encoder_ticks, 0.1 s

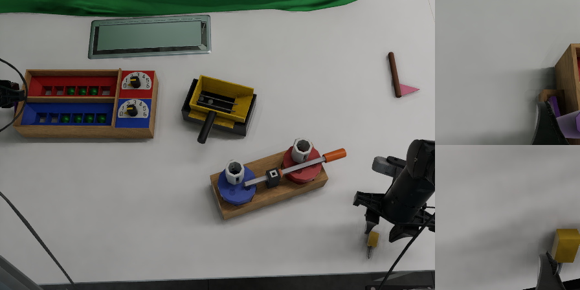R joints -4 85 -34 9 60 16, 144 -272 40, -29 13 -95, -38 -92 -1, 39. L joints 32 114 -77 -46 31 68, 468 475 93, 65 -4 -76, -7 -100 0, 36. Camera -13 15 858, 39 2 -92, -4 -100 -4
1999,3018,1661,2152,2729,2229,39,2418,3340,1168,1520,2402,2825,36

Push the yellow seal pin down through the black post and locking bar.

2015,3056,1700,2163,2651,2218,41,2419,3336,1169,1523,2404,2819,38
